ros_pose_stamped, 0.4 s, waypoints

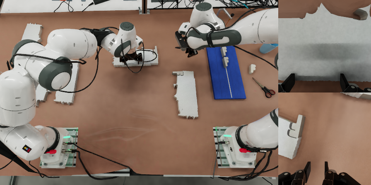R 521 -281 107, -8 -4 -100, 96 26 -9, 32. L 501 89 28, -3 0 -100, 3 -100 0, 88. Camera -64 18 1047, 33 2 -94, -1 -100 -2
right_pose: {position: {x: 0.5207, y: -0.2807, z: 0.1073}, orientation: {x: -0.607, y: -0.794, z: 0.041, w: 0.018}}
right_gripper: {position: 0.0320}
left_pose: {position: {x: 0.5008, y: 0.0893, z: 0.0278}, orientation: {x: 1.000, y: 0.014, z: -0.016, w: 0.001}}
left_gripper: {position: 0.0882}

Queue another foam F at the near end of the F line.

right_pose: {position: {x: 0.5715, y: -0.1911, z: 0.1073}, orientation: {x: -0.312, y: -0.950, z: 0.023, w: 0.018}}
right_gripper: {position: 0.0313}
left_pose: {position: {x: 0.5047, y: 0.0833, z: 0.0178}, orientation: {x: 1.000, y: 0.011, z: -0.002, w: -0.001}}
